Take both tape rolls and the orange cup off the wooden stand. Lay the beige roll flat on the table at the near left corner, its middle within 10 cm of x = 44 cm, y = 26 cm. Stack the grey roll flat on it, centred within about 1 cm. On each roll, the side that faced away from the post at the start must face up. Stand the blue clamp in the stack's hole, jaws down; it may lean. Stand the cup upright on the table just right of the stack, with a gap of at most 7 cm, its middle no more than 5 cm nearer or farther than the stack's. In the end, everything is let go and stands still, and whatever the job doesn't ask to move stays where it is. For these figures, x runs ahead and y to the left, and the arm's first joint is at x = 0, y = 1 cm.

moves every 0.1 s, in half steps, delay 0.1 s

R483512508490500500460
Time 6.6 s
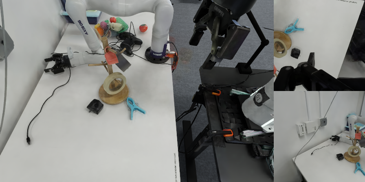C554 R535568325478597488509490401087e669504343

R467522516478498502460
R447538530467496503460
R433548538459496507460
R435548534462496507464
R434550533465496508473
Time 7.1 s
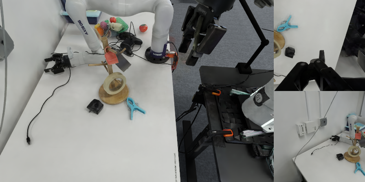C554 R527573331476593472509474404049e663502346

R434548533466496509482
R431548535466496512491
R446534525475496510500
R445534531478498510500
R439532536480498513500
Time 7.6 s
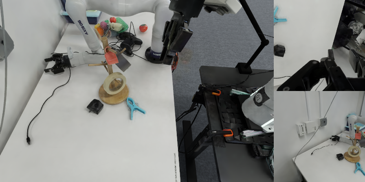C554 R518583338472585456512457410030e651498351

R431536545477500516500
R443530538483500514500
R442534546486500514500
R439534549490502516500
R433538557488504520500
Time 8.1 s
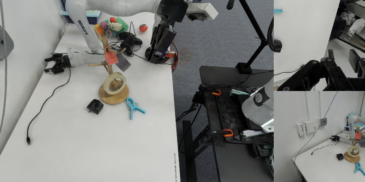C554 R510589345466577446515448416030e641497353

R445530547493502516500
R444536552497504518500
R442536559499506518500
R437540566500508523500
R450532556501506517500
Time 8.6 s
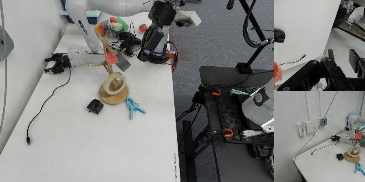C554 R502596355456570444517446418030e630496353

R451536560505506519500
R449536564508508519500
R445538572509510524500
R456532561509508518500
R461532560511508517500
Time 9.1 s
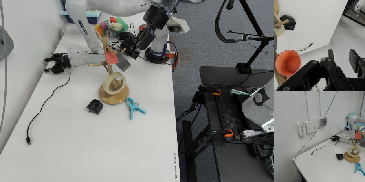C554 R496602365446566447519449416030e620497351

R464526554513508516500
R466522553511510517500
R470520549513508516500
R475516543510508512500
R478512540509506511500
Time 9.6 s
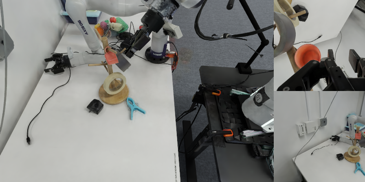C554 R491608373438564454518455413030e612499350

R482508535509506511500
R483506534509506511500
R485506533508506509500
R487506531508506509500
R487506531508504509500
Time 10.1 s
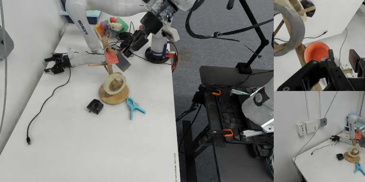C554 R489610376434562457518458411030e609499349

R488502527508504507500
R490500523507502505500
R491496518504502505500
R493496516
R494496515
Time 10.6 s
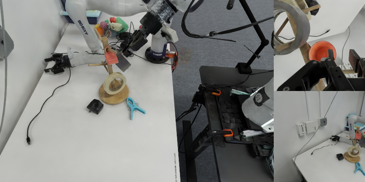C554 R488611378433562459518460410030e607500349

R494496515
R494496512
R496498508
hold
hold
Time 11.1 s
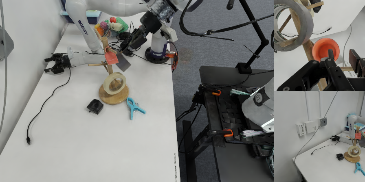C554 R487610380432561460518461410030e607500349

hold
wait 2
R487508490
R475514484
R471518483
R468522477
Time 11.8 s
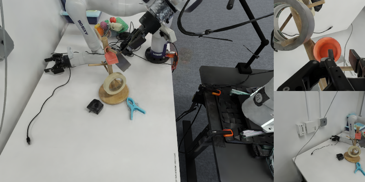C554 R485611380431561461517461409030e605501348

R471522477
R472518478
R475514479
R481510482
R483508483
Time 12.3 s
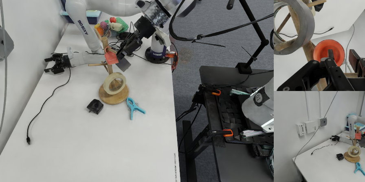C554 R481614378431561461517462409030e600503347

R484508480
R484508480
R485508481
R489506483
R493502485
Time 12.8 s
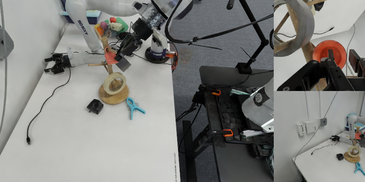C554 R479616378431562462517462409030e598504346

R496500485
R497498484
R497500487
R498500491
R499500496
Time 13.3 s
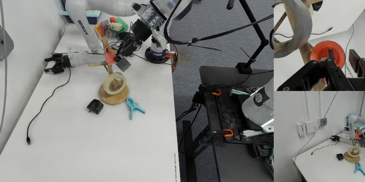C554 R479616376432561460518461410030e597504345

hold
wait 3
R500500500
R500500500500500497469
R500500500500500497469
R500500500500500497471
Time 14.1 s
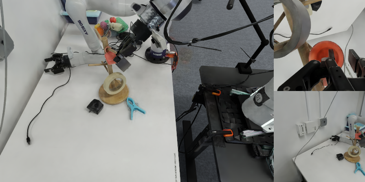C554 R478616376432561460518461410019e597504345

R502500499500500497480
R502502499500500497489
R503502500500500497494
R503502500502500499494
R503502500502500499494
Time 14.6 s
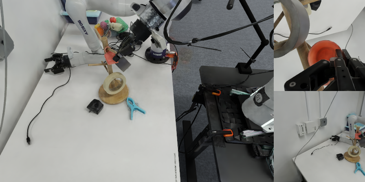C554 R478616375432561460518461410006e597504345

R504502502
R504502502
R504502502
R503502500
R503498500
R504492499
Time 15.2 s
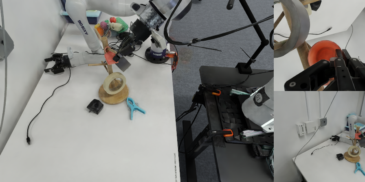C554 R478616375432561460518461410006e597504345

R504492499
R504492499
R504492499
R503492497
R503492497
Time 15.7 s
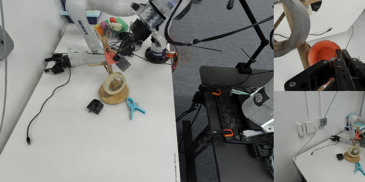C554 R478616376432562460518461409006e597504345

R503492497
R504492499
R504492499
R503494497
R503496497
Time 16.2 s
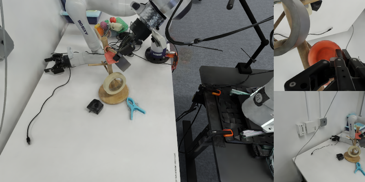C554 R478615376432562461517461409006e598503345

hold
hold
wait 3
R510494484
R521486468502498499494
R532476451
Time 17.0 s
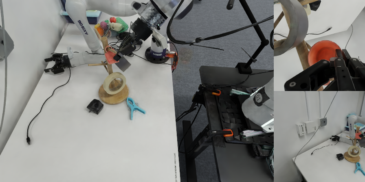C554 R480614374432562460517461409006e601502346

R541468439502498499494
R549460430500498497494
R554456426499498496494
R560458421501498494494
R562462417499498493494
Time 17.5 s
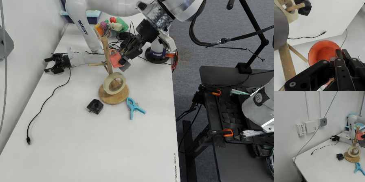C554 R487609363435565461518464409006e611499347

R557498424500500484494
R550532432501502476494
R542560441503502469494
R533580448504504463494
R526588453506504462494
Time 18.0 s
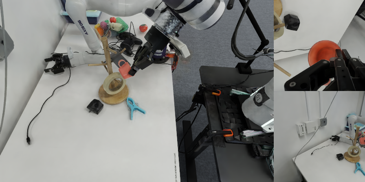C554 R496613350444573461515463408006e619497347

R522592460507506461494
R518598462509508460494
R518600462511508456494
R515592467510508461494
R514592466510508458494
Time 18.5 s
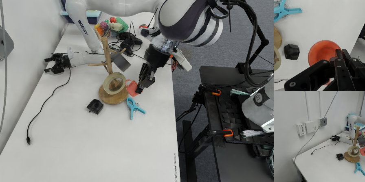C554 R503627341463586465505465407006e613498343

R511592466512510457494
R506580472511508463494
R508584465512508457494
R511590463514510453494
R507574471510510461494
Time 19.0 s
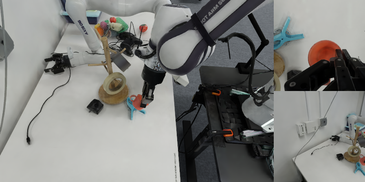C554 R507640334483595473495472404006e604501337

R510578471512510457494
R515582470515510452494
R519586467517510445494
R518590465521512443494
R516590469525512442494
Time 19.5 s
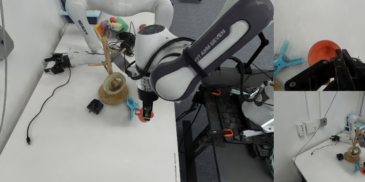C554 R512651326507598481486482403006e593507328

R517588473528512442494
R515586477529512443494
R514584479530512445494
R512584486525510452494
R507582489522508460494
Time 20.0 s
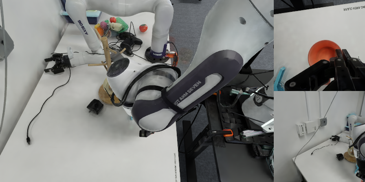C554 R516662319536593494479502402005e581519318

R506574495518508468494
R504564499514506476494
R504554502509506482494
R505544503506504485494
R508534504504504486494
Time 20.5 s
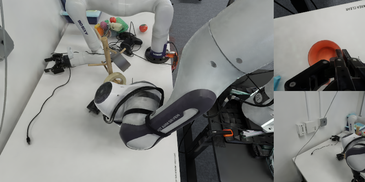C554 R516672318544590500479510403005e574529312

R507532502503506488494
R508532501501506489494
R510534502501506489494
R510536502501506489494
R508532501500506490494
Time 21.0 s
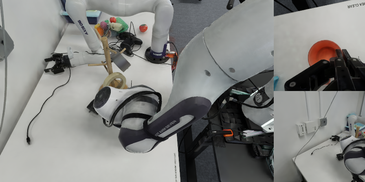C554 R516675318545589501479512403005e572532311

R507528502501506492494
R506524501501506492494
R506522501501506492494
R506520501501506492494
R508520501501508492494
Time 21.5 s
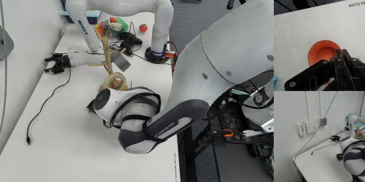C554 R516676318546589501479512403005e571533311

R508518501499506493494
R506512501499504493494
R503506497
R499500496499502498526
R499498493498502501526
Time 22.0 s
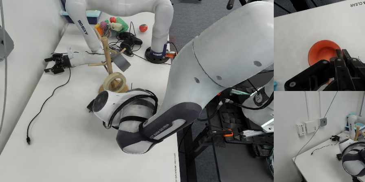C554 R517679319549587501478514403006e569536312

R501498494498502501525
R502498496498502501516
R502498499498500501508
hold
hold
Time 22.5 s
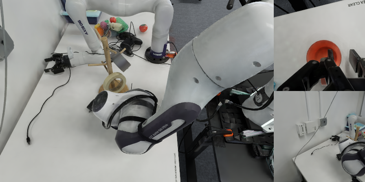C554 R517679318549587500477513404031e569536312

hold
hold
hold
hold
hold
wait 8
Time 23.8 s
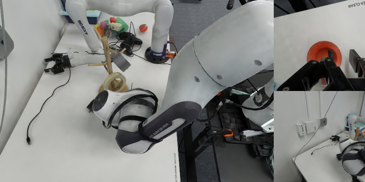C554 R517678318549587500477512403031e570535312

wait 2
R492474499
R482448499
R463422512509502505500
R449404526519506511500
R447422543529508517500
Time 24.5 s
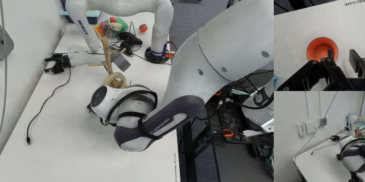C554 R512672319544590499475512404031e572532312

R449446551539510523500
R454474558544512526512
R456494561548512531512
R456502563549510532511
R453500566549510532500
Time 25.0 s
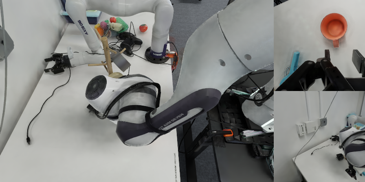C554 R502665327528595516465526410043e576528309

R448498570548510534500
R442500575549508535500
R439500577550508537500
R436500577550506537500
R433500577548506538500
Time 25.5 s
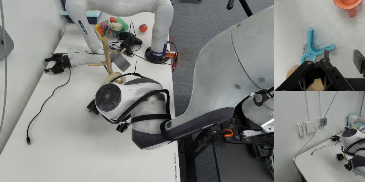C554 R494664339510592537451537421043e580531302

R429498575550504540500
R426496577550504540500
R425494578550502540500
R425492576550500540500
R427492569546500538500
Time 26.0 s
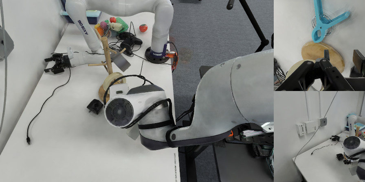C554 R485664351493583556439541432043e580539292

R436492554539498530500
R441490545536496525500
R445490534530496522500
R446488525528496519500
R449490520525494516500
